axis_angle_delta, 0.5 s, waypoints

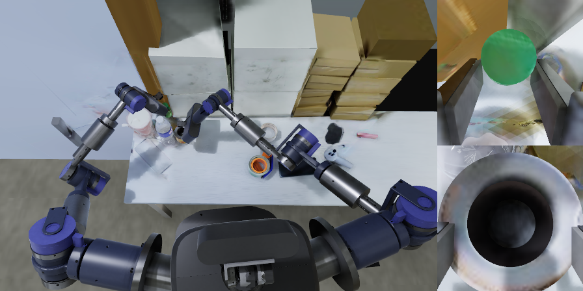R 543 175 39, 11 43 -90, 97 -22 1, 60. L 655 259 96, 28 -29 -92, -70 -71 0, 32. Camera -31 39 1206, 39 -2 -92, -9 -100 -2

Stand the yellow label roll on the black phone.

right position: -0.6 -1.3 5.2; rotation: 0.79 -0.61 -0.05 0.1; gripper: 4.2
left position: 0.0 0.0 0.0; rotation: 0.26 -0.69 -0.68 0.1; gripper: 1.9
